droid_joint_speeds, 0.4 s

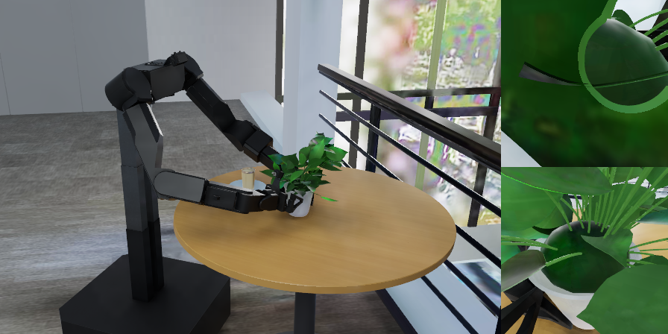R joints -35 16 28 -52 -17 49 -3, 559 -51 75, 47 86 -20, 88 -48 0, 87. L joints 45 -4 -41 25 6 -44 33, 580 -21 41, 45 -89 -7, -89 -45 -1, 92. Camera 999 -1660 797, -33 88 -34, 94 35 0

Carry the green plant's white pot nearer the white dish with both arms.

[0.01, 0.00, 0.00, -0.01, 0.00, -0.02, 0.00, 0.00, 0.00, 0.00, 0.00, 0.01, 0.00, 0.00, -0.01, 0.28]
